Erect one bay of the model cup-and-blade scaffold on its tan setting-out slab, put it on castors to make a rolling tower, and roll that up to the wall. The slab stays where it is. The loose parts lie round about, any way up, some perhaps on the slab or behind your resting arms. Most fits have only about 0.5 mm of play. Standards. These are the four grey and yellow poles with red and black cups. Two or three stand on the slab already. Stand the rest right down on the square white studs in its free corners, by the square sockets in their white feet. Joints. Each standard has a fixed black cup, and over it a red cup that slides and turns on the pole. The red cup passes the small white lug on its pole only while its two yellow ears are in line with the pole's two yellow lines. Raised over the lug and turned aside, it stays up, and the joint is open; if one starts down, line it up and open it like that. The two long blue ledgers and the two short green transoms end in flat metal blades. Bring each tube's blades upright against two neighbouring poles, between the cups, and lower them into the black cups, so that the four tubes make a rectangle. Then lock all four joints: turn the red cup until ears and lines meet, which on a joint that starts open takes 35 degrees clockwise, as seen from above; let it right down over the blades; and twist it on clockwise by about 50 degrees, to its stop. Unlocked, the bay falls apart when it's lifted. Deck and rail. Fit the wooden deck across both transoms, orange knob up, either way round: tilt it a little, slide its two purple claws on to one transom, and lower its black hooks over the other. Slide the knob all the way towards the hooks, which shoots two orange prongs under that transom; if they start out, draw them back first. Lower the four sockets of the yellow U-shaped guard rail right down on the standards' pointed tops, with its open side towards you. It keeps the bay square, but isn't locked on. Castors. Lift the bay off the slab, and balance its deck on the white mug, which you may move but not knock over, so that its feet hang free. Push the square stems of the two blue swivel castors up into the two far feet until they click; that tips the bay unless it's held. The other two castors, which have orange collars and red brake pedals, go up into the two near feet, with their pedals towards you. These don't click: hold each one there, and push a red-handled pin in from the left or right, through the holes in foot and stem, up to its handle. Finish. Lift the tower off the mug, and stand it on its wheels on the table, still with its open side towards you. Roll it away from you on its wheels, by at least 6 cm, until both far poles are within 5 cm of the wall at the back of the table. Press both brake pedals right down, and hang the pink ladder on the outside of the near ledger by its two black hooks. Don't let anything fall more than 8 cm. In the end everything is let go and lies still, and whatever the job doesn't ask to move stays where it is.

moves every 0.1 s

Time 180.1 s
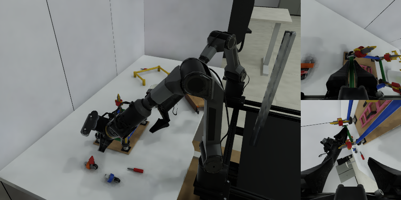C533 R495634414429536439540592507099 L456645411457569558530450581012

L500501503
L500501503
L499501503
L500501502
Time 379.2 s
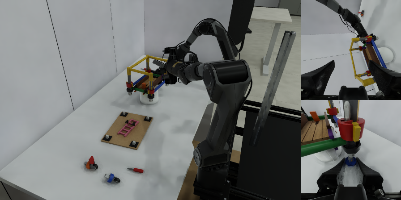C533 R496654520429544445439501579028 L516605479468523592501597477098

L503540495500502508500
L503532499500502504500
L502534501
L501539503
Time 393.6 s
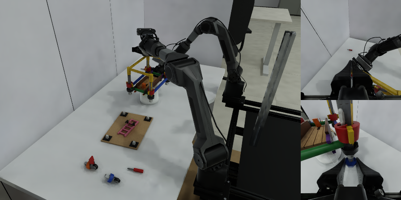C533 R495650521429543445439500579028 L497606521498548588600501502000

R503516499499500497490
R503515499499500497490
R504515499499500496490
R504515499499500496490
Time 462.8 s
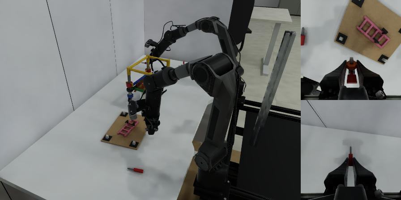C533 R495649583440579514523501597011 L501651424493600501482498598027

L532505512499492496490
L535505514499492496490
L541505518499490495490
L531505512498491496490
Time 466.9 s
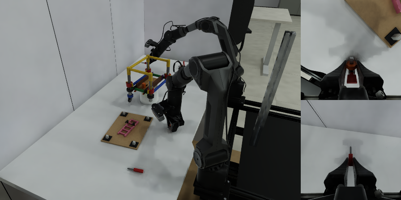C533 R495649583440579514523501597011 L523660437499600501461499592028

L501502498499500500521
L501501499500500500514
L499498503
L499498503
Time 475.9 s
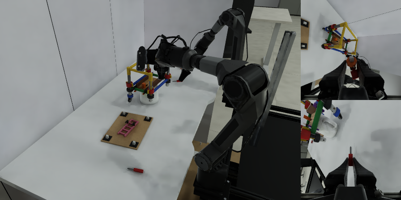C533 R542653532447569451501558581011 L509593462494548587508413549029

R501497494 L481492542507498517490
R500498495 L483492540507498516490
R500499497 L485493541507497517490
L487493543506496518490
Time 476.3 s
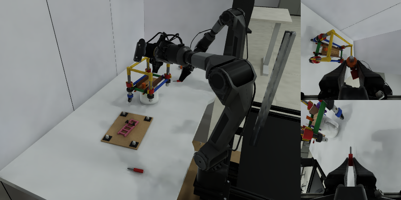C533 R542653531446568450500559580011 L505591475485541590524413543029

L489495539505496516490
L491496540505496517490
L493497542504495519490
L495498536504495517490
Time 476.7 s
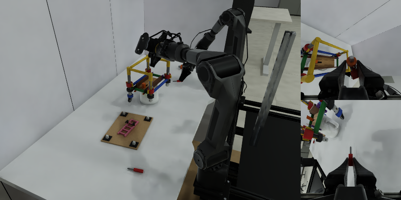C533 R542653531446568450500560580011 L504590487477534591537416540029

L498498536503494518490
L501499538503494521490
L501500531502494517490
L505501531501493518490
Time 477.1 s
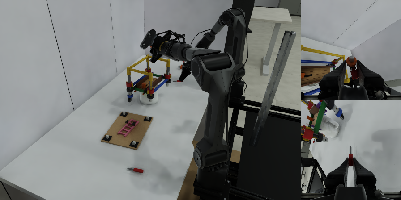C533 R542653531446568450500560580011 L505590498468526591551424539029

L509502534501492520490
L507502525501493516490
L512506524500492517490
L517506525499491520490
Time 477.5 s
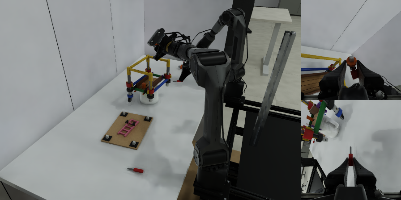C533 R542653531446568450500560580011 L509591509458517589563435543029

L526507527498489524490
L531510525498488524490
L533512518497487523490
L535512513497487523490
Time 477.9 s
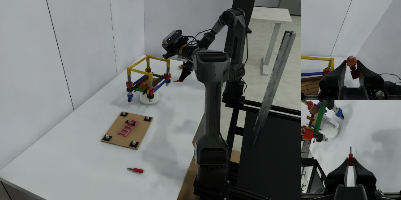C533 R542653531446568450500560580011 L520594518446506584573455551029

L524508506497490516490
L517518502495491512490
L514528500492492509490
L513534500491493508490
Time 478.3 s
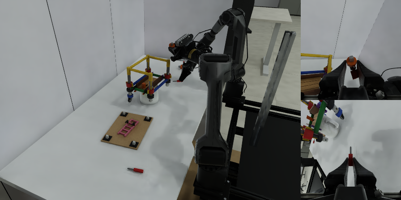C533 R542653531446568450500560580011 L527600519440503580575469558029

L510540500489495505490
L504543500488497502490
L499546499487497501490
L498538498489498501490
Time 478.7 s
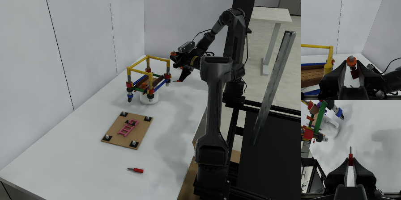C533 R542653531446568450500560580011 L529612520437511577574477563029

L499542498488499501490
L499547498487499500490
L499553498485499499490
L499544498487499500490
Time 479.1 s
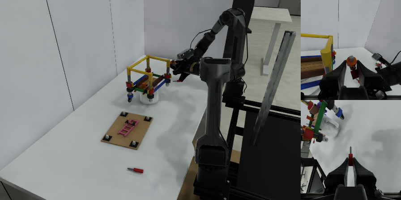C533 R542653531446568450500560580011 L529622520437519576574483565029

L499544497487499500490
L498546498487499500490
L498551498485499499490
L498541498488499499490
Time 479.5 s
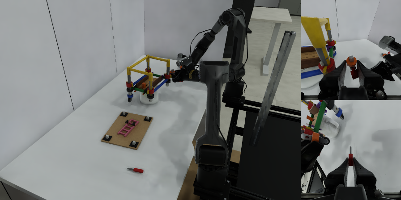C533 R542653531446568450500560580011 L529636519438530572574491567029

L498539497489499499490
L497539496490499500490
L497537495490499500490
L494532490493499500490
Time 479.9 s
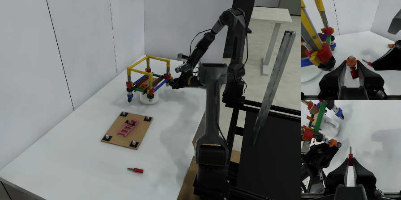C533 R542653531446568450500560580011 L529648518438539568573498568029

L490525485496499500490
L492517486
L495510491
L495503490
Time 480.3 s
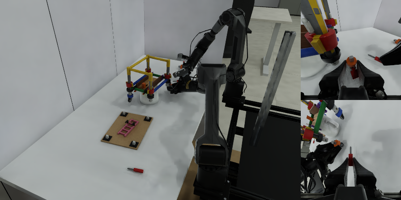C533 R542653531446568450500560580011 L527653515438541567573499569029

L493502486
L491501484
L493500489
L494499490
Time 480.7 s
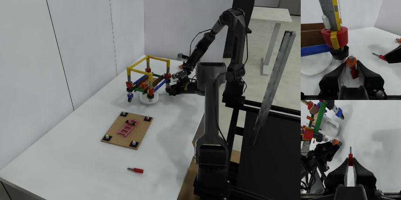C533 R542653531446568450500560580011 L524654511438541566573499569029

L495500490
L495500489
L494500490
L494500490
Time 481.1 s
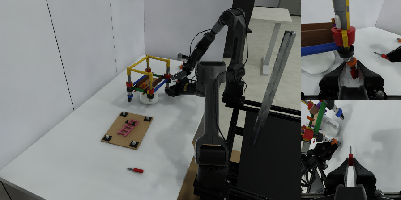C533 R542653531446568450500560580011 L523654509438541567573499569029

L495500490
L496500492
L497500495
L498499497
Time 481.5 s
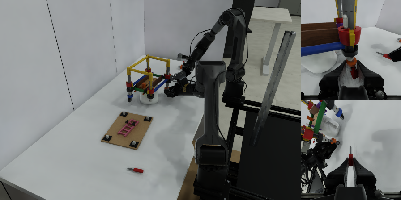C533 R542653531446568450500560580011 L522654508438541567573499569029

L499499497
L499500497
L499500497
L499499497
L499499498
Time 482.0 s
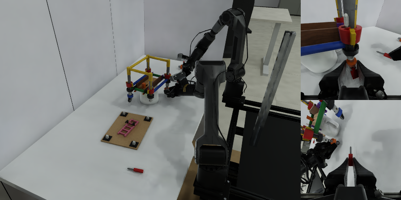C533 R542653531446568450500560580011 L522654507438542567573499568029

hold
hold
hold
hold
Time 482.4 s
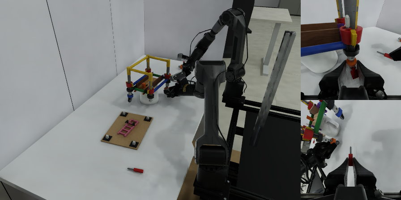C533 R542653531446568450500560580011 L522654507438541566573500569029

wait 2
L502501499
L504501498
L504500498
L503500499
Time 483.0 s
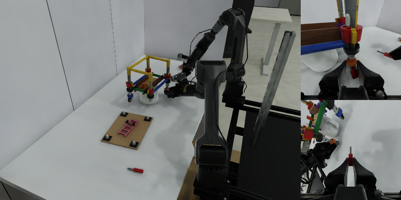C533 R542653531446568450500560580011 L522654506437541566573500569029

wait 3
L501497501
L501495501
L501493500
L501493500
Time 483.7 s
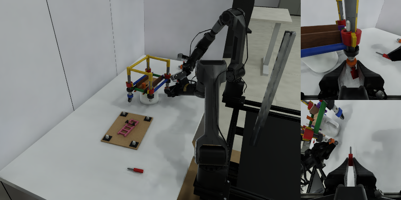C533 R542653531446568450500560580011 L523652506437540567573499569029

L501496500
hold
hold
hold
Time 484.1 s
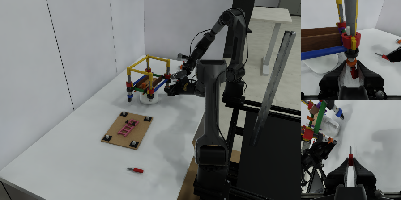C533 R542653531446568450500560580011 L522651506437540567573500569029

hold
hold
hold
hold
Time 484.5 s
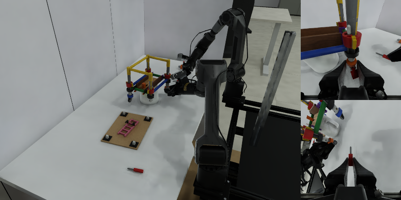C533 R542653531446568450500560580011 L522651506437540566572500569029

hold
L501498501
L501495501
L501493501
L501491501
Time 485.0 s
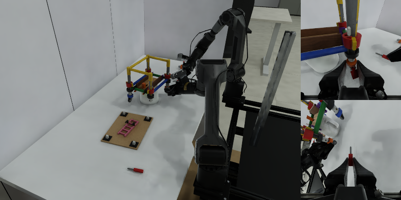C533 R542653531446568450500560580011 L523651506437541566572500569029

L501493501
L500495502
L500497502
L500497502
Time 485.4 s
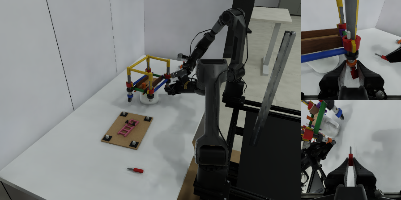C533 R542653531446568450500560580011 L523650506437541566573500569029

L500497501
L500498501
L500498501
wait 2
R497491497504493503490
R495483494507486505490
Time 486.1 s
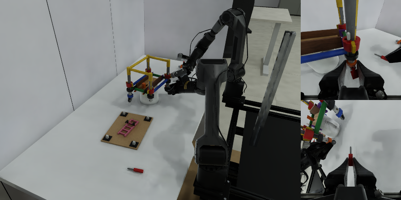C533 R541652531447568449497559581011 L523649506437541566573500569029

R493478493510481507490
R492478492511478508490
R493483492511478508490
R493487493511478509490
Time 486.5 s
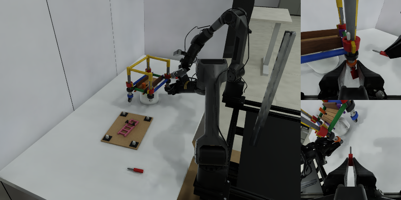C533 R539646528453569445474549583011 L523649506437541566573500569029

R493491493511478509490
R492494493511478509490
R492497493511478508490
R492499494511478508490
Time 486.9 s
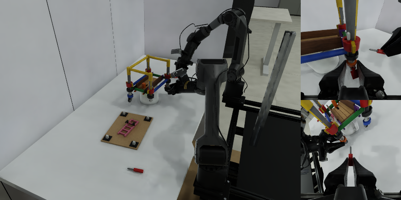C533 R536643526459571443451536579011 L523649506437541566573500569029

R492501494511478508490
R493501494511478508490
R493501494511479508490
R492501494511479508490
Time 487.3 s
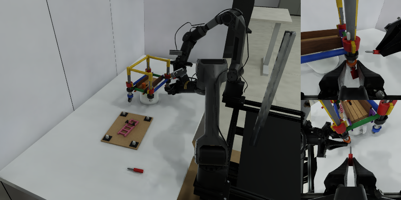C533 R533643523466574442430521569011 L523649506437541566573500569029

R491501494511479507490
R491502494511479507490
R494502497507485505490
R495502497505490503490
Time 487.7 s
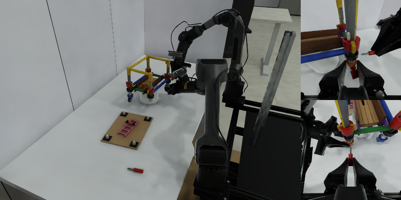C533 R531643521472577443417510555011 L523649506437541566573500569029

R495501496503494502490
R495501494503494502490
R494501494503495502490
R493501495503495502490
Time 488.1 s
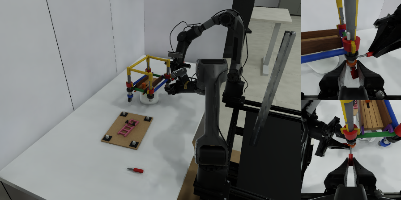C533 R530643518474577442414508550011 L523649506437541566573500569029

R494502498503497502490
R495502501503498501490
R496502503
R496502504
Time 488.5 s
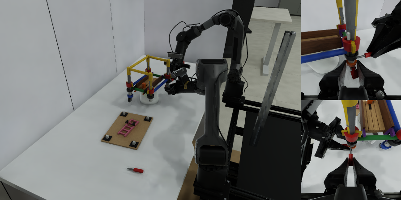C533 R530643517475578443413507548011 L523649506437541566573500569029

R496502504
R497502503
R497502503
R498501502
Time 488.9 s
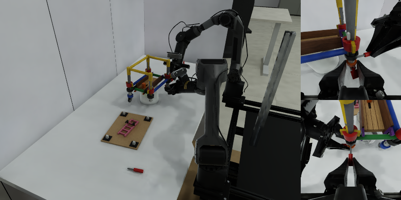C533 R529644518475578444412506548011 L523649506437541566573500569029

hold
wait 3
R500500499
R500501499501500499490
R499501497
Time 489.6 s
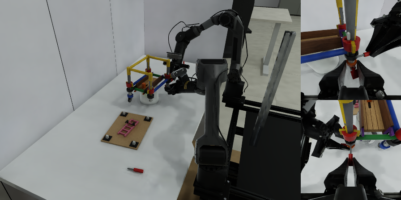C533 R529644518475579444412506548011 L523649506437541566573500569029

R498500496
R497500495
R497500495
R497500497
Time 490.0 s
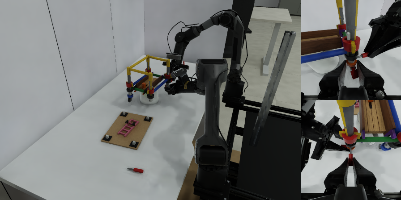C533 R528644517475580445412506547011 L523649506437541566573500569029

R498500498
hold
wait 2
R499499498
R498499497
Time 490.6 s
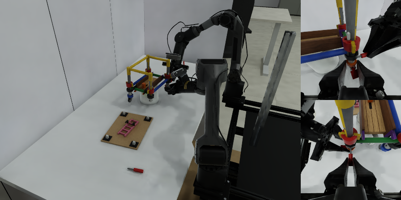C533 R528644516475580445412506547011 L523649506437541566573500569029

R498499495
R497499495
R498499496
R499499498
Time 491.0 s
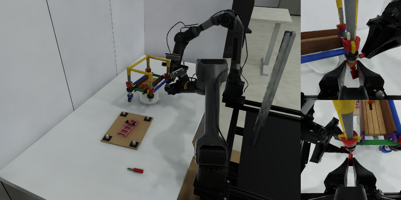C533 R527644515476580445412506547011 L523649506437541566573500569029

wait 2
R499499497
R498499496
R497500495
R497500495
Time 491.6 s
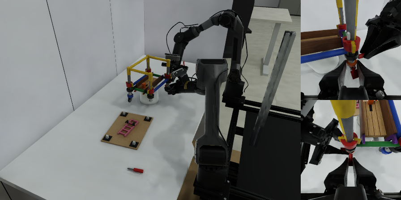C533 R526644514475580445412506548011 L523649506437541566573500569029

R498499496
R499499498
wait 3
R499499498
R498500496
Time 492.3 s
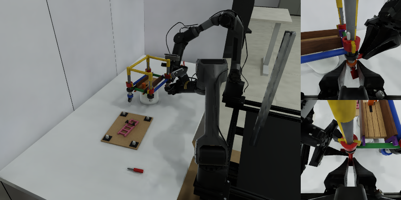C533 R526644513475580445412506548011 L523649506437541566573500569029

R497500495
R497500494
R498500496
R499500498
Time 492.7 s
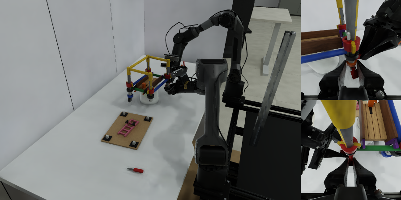C533 R525644512475580445412506548011 L523649506437541566573500569029

hold
R500500498
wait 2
R500500499500499500514 L501500501500501500514
R500500499500499500510 L501501501500501500510
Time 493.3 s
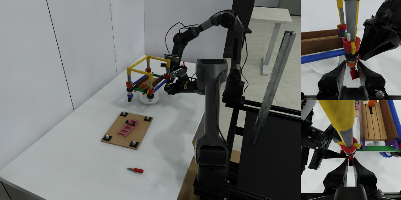C533 R525644511475580445412506547017 L523649506437541566573500569036

R500500499500500500506 L501501500500501500505
hold
R501500502 L500502500
R501500502 L500502500
R504492510 L507499493
R508484518501503500500 L512495486
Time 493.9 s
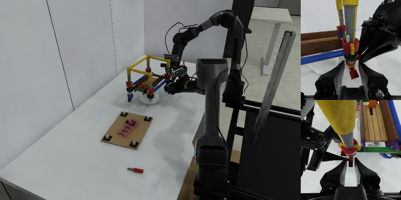C533 R525643512475580445412506548021 L524648506438540567573499568039

R511486529502509498528 L520491477
R513491536504515496528 L523489469
R510497529504513496514 L516493473
R510500525504512496500 L502500468496499498500
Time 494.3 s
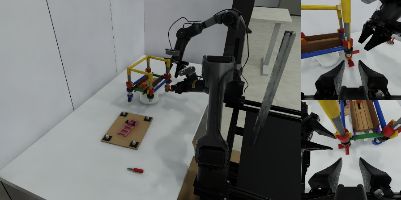C533 R527640520471581450419507558047 L531643500439539569575500566039

R511502525504513496500 L490506462493501496500
R511503528504515496500 L484510455491502494500
R509502522504511497500 L488510468493502495500
R508502521504511497500 L488510469494502495500
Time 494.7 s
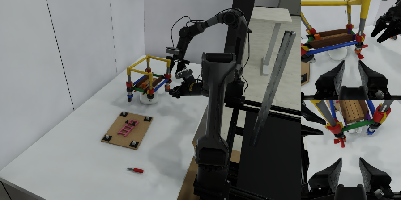C533 R530641528468584456429509570047 L528643487443547567576500565039

R509502523504512497500 L488510465494503495500
R510503528505514496500 L486511458493504494500
R509502522504510497500 L490510469494503495500
R509502522504511497500 L490509469495503495493
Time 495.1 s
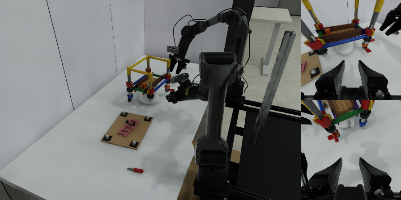C533 R532641534466586462438510578047 L524644477448552567579500562039

R510502524504512497500 L489509464494503494493
R511502528505514496500 L487510457493503493500
R509502522504511497500 L490510468495502495500
R509502522505511497500 L491510467495501495500
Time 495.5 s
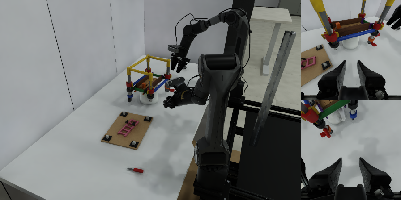C533 R534642541465589470450510586047 L521645466453558566581497559033

R509501524505512497500 L490509463495501494500
R510501528505514496500 L488509457494501493500
R508501523504511497500 L491509467495501495500
R508500524505511497500 L492509467495500495500
